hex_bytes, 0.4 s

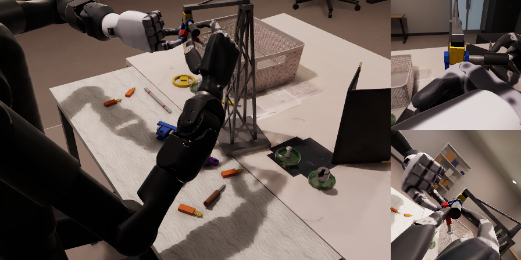R -6 339 841, -47 -15 87, 67 -70 24, 16, tips 6 97 169, 8 138 178, -12 101 122, -23 102 121, -37 101 123. L -34 370 884, 94 23 25, 27 -2 -96, 31, tips 29 107 163, 31 162 168, 30 111 106, 50 114 101, 65 118 97. Camera 683, -1 58 82, 100 1 0

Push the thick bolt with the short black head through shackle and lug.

7E3809848800800800FFF80080080080080080080080080080080080080080080080181C7F77E580C7FDD83800800800800800800800800800800800800800800800
